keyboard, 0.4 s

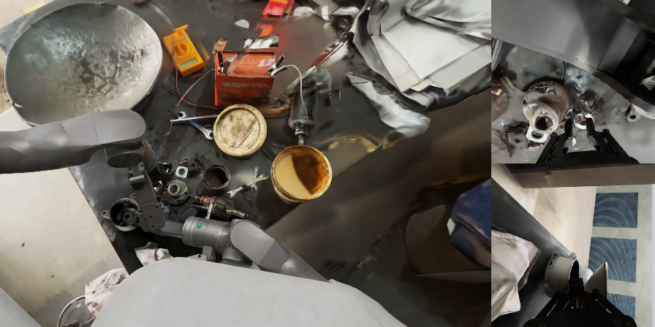R -245 750 134, -93 29 21, -28 -96 6, 0. L -202 781 231, -1 100 0, -97 -1 -26, 17. Camera 794, 0 94 34, 100 0 0

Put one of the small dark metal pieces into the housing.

L> a2 r1 s1 x17
